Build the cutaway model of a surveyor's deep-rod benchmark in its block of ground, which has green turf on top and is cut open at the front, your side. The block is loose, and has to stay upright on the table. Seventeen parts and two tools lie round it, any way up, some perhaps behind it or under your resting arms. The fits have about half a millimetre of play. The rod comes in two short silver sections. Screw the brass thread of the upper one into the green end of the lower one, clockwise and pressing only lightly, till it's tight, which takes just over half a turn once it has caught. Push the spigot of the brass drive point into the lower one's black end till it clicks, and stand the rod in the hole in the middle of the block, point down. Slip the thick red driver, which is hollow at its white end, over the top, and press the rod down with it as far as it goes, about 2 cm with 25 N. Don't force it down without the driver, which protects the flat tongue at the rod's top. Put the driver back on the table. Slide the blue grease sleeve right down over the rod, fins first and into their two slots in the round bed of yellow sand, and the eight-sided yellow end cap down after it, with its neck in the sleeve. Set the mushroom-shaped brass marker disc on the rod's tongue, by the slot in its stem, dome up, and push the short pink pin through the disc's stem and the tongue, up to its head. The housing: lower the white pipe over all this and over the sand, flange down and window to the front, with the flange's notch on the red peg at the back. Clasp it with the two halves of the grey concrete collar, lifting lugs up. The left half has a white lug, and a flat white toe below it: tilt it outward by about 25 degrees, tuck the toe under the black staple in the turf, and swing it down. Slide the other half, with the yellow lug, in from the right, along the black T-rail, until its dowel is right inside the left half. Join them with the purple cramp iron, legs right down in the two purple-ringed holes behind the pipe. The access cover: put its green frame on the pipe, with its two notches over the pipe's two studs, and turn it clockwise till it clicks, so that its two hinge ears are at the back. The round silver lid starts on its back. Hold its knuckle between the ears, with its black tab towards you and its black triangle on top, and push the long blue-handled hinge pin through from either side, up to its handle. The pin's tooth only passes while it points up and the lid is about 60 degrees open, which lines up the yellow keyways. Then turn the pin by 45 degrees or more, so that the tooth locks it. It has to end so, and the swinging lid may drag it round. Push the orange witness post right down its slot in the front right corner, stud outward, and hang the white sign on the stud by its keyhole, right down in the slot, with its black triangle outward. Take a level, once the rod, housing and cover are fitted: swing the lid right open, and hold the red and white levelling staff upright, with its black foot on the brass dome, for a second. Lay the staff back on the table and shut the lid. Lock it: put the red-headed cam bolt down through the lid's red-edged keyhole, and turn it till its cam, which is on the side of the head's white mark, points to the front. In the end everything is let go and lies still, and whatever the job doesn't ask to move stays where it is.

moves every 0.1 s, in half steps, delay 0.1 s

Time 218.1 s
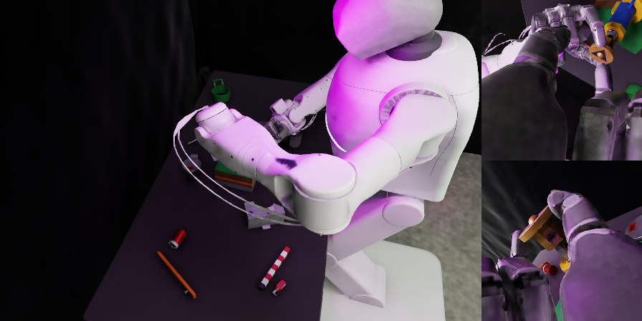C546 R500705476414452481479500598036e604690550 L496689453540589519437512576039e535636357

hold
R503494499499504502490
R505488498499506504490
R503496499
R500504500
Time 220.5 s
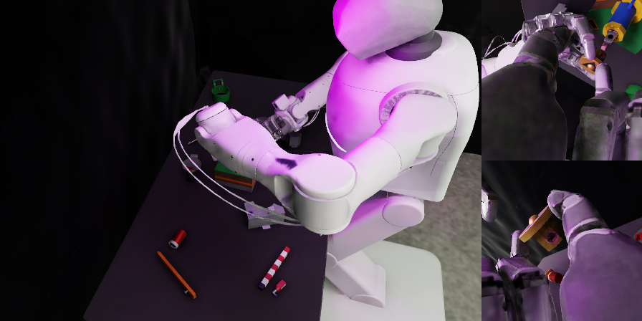C546 R501698476415451484481500598036e604688553 L496689453540589519437512576039e535636357

R499472502
R500472500
R500484500
R500484500
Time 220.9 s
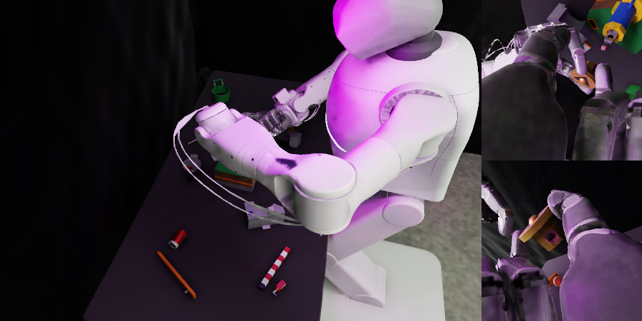C546 R501692476415450484481500598036e605687554 L496689453540589519437512576039e535636357

R500476500
R499470502
R499474502
R500488500
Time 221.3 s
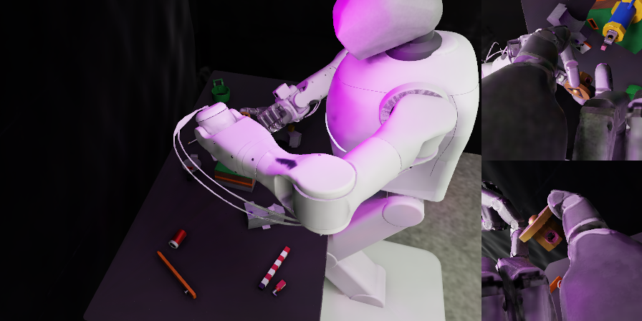C546 R501687476415451484481500598036e605686555 L496689453540589519437512576039e535636357

hold
hold
hold
R497500503504502501490e497498501
R486500510510504508490e491496501
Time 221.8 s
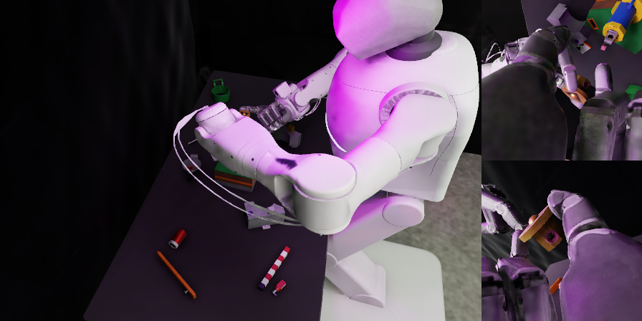C546 R501686476415450484482499598036e604686556 L496689453540589519437512576039e535636357

R472498517516510519490e479496498
R462494520523514530490e469494497
R455490523529514537490e461492496
R452482525535514543490e455488496
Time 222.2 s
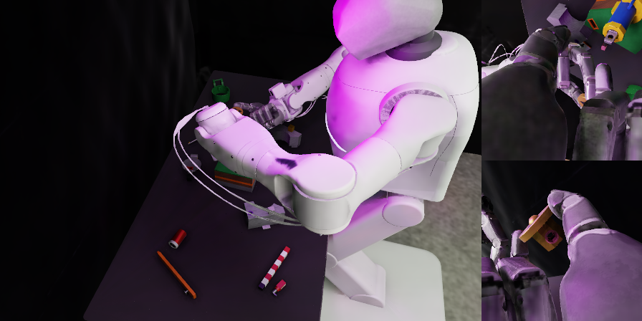C546 R494686480423439482491482598036e599684556 L496689453540589519437512576039e535636357

R453476523538512551490e448482495
R457472518541510556490e445478494
R463470512542506559490e443474493
R472472506544502559490e443472493
